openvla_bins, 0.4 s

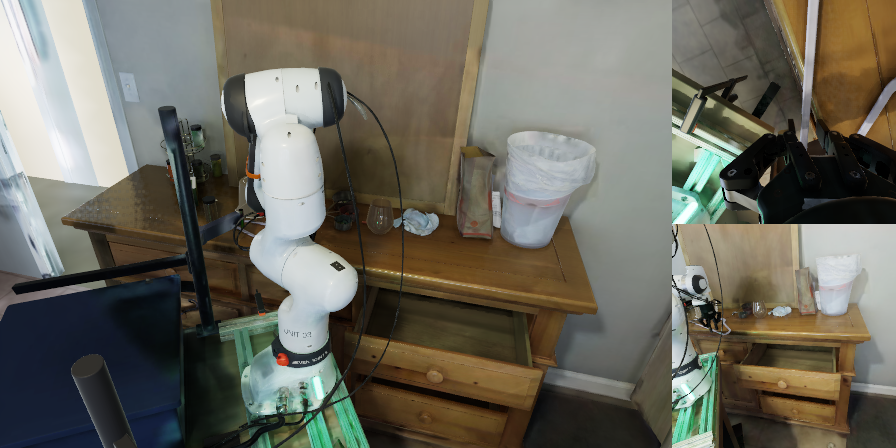R -108 102 1372, 0 85 53, 62 -41 66, 32. Camera 817, 0 -85 -52

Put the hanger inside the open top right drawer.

128 133 131 128 128 128 94
